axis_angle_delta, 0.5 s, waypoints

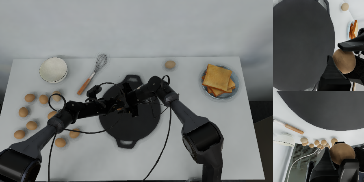R 342 33 117, -11 72 -68, -95 -27 -13, 53. L 340 37 118, 29 -71 -65, 7 -66 75, 41. Camera 67 -48 985, 36 1 -93, -2 -100 -1

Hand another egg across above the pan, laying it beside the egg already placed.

right position: 0.2 0.0 0.0; rotation: 0.43 -0.85 -0.30 0.4; gripper: 4.0
left rotation: 0.05 -0.76 0.65 0.5; gripper: 3.6
